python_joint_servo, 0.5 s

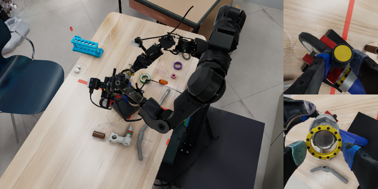R joints 7 12 -18 104 53 -18 -52, 325 8 217, 56 63 -54, 16 -71 -68, 45. L joints -29 -17 17 81 -44 28 68, 397 114 173, 48 -27 -83, 18 -90 40, 22. Camera -20 739 1240, 21 -52 -83, -93 -38 0
right.servo_j([0.127, 0.209, -0.313, 1.822, 0.928, -0.312, -0.912])
right.gripper.move(0.045)
left.servo_j([-0.511, -0.302, 0.299, 1.421, -0.764, 0.486, 1.193])
left.gripper.move(0.022)

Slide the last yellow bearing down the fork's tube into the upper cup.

right.servo_j([0.133, 0.197, -0.322, 1.800, 0.919, -0.305, -0.900])
right.gripper.move(0.000)
left.servo_j([-0.508, -0.302, 0.300, 1.428, -0.759, 0.493, 1.192])
left.gripper.move(0.000)
